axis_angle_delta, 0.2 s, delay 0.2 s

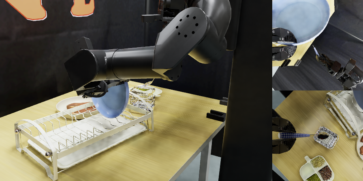R 209 -148 228, 4 5 -100, 71 -70 -1, 14. L 209 164 230, 14 -95 -27, -81 -27 52, 6. Camera -364 911 522, 54 -77 -34, -82 -57 0

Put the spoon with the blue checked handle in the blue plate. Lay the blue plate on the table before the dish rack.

right position: -0.2 -0.5 1.6; rotation: -0.35 -0.84 0.43 0.5; gripper: 0.0
left position: -0.2 -0.3 2.3; rotation: 0.78 -0.59 -0.22 1.3; gripper: 0.0
